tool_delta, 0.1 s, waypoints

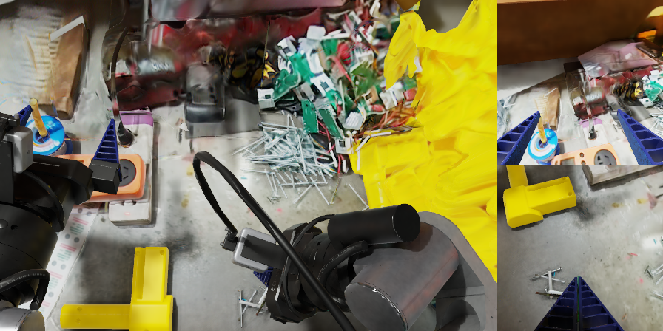R 15 799 147, -55 82 16, 27 0 96, 5. L -219 643 304, 16 26 95, 99 2 -17, 103. Camera 835, 0 94 35, 100 0 0

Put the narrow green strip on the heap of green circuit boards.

R503501499500501499495
